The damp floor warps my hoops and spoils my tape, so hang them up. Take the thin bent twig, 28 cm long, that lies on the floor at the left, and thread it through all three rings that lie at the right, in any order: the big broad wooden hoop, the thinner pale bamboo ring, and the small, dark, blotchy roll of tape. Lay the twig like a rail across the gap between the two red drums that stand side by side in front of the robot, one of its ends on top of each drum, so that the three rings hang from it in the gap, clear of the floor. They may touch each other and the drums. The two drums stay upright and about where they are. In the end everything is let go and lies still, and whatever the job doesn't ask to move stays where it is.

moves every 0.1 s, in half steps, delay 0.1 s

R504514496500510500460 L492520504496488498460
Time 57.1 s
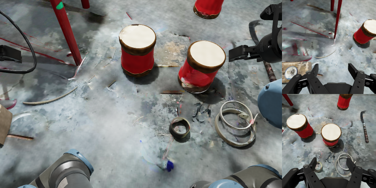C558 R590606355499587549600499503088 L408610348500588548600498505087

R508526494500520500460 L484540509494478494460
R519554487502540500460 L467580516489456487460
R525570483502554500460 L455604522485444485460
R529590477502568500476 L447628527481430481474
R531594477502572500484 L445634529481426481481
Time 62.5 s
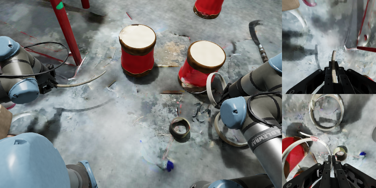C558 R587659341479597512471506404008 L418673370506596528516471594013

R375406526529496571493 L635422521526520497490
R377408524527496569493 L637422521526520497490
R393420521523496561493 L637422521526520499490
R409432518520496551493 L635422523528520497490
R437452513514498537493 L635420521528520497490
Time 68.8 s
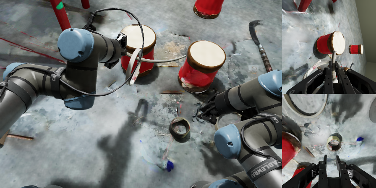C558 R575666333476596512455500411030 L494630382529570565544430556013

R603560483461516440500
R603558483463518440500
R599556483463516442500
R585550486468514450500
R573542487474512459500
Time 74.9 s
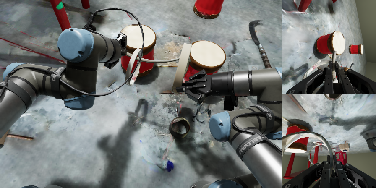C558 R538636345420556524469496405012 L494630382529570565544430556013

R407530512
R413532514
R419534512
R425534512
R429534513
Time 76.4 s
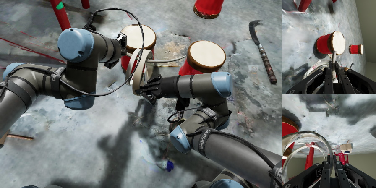C558 R507649350421556523469495405017 L494630382529570565544430556013

R502498500500500500509
hold
hold
hold
hold
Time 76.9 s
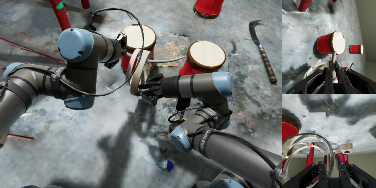C558 R507649350421556523469495405030 L494630382529570565544430556013

hold
hold
hold
hold
hold
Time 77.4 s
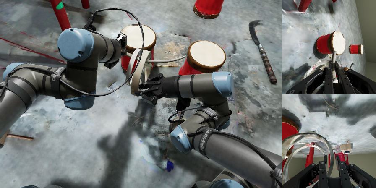C558 R507649350421556523469495405030 L494630382529570565544430556013

hold
hold
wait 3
R518498493
R539496486
R576506470499496488500
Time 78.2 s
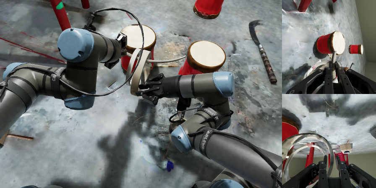C558 R509648349420556523469495405030 L494630382529570565544430556013

R598516461495494476500
R590536456494490452500
R566550459493486438500
R548560462493482428500
R548560464491484428500
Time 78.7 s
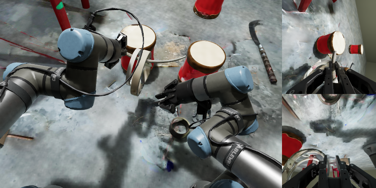C558 R527655340441579515475500403030 L494630382529570565544430556013

R548560464491484428500
R548558464491484428500
R548558464491482428500
R546558464492484426500
R546558466493484428500
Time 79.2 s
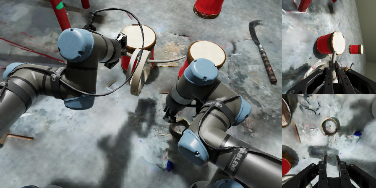C558 R538669332494600504489504401030 L494630382529570565544430556013

R546556466493484430500
R539548472493486440500
R533538476495488448500
R523528483496492464500
R517520487497494474500
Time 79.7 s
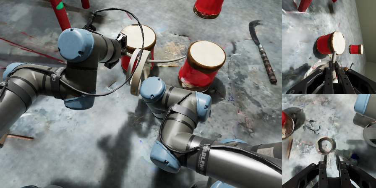C558 R548680325542591501502501400030 L494630382529570565544430556013

R506510494499498488500
hold
hold
hold
R510520500
R522538501
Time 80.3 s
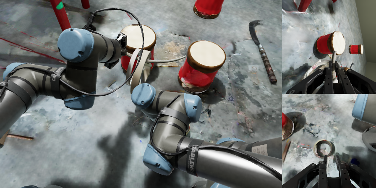C558 R549682324550587501503499400030 L494630382529570565544430556013

R542570500
R552588501500498498500
R550584500
R540566502
R530546501
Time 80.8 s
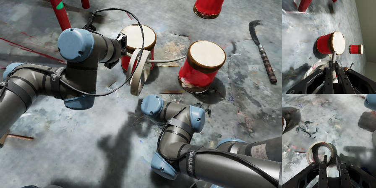C558 R558698324550586502504500400030 L494630382529570565544430556013

R526538499
R514520499
R506510500
hold
hold
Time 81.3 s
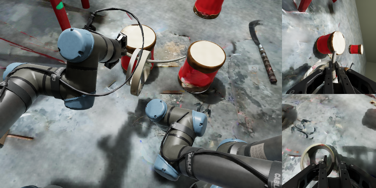C558 R562704324550586502504500400030 L494630382529570565544430556013

hold
hold
R502500500500500500470
R502498500500500500470
R502498500500500500471
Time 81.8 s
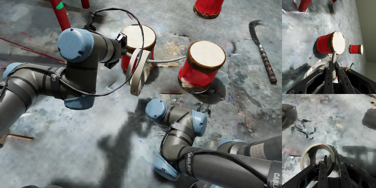C558 R562704325550586502504500400022 L494630382529570565544430556013

R502498498500500500487
R500478498500500500487
R500456500500500500487
R502412508505500512490
R507384516509502524490
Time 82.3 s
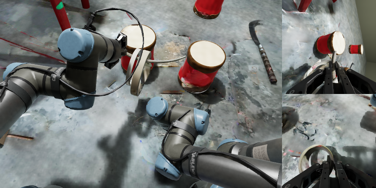C558 R562698325550587502504500400013 L494630382529570565544430556013

R516362533518502549490
R520360543521502563490
R524358549527502573490
R524358549527502573490
R522358549527502573490
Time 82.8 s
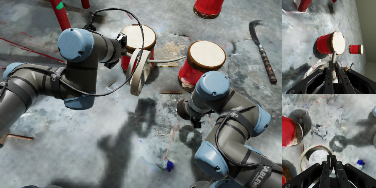C558 R566667333509598516499516401013 L494630382529570565544430556013

R520356551525502573490
R501358556525502571490
R485360559525502569490
R467384554521502559490
R462404548516502549490
